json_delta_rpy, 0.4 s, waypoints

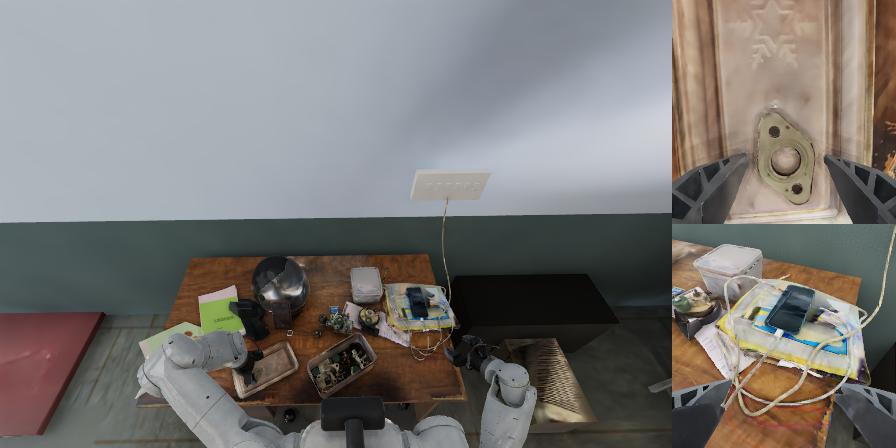R 354 -412 180, 74 30 -60, 38 -93 0, 79. L 310 354 22, -4 -14 -99, -91 -40 9, 57. Camera -71 31 1301, 68 -1 -74, -2 -100 0

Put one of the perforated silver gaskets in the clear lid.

{"left": {"position": {"x": -0.6, "y": -1.1, "z": 7.5}}}
